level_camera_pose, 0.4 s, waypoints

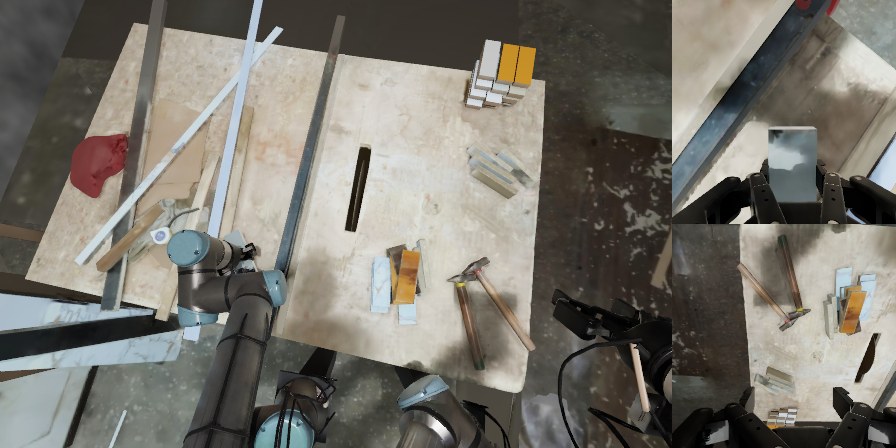R 369 513 -9, 5 89 46, -99 -2 16, 87. L -343 869 98, -1 100 2, -89 0 -45, 51. Camera 935, -7 97 23, 100 7 0
R592628248505589546401498516087 L414717275499600502411500455051

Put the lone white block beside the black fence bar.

L422716313499600503408500461011
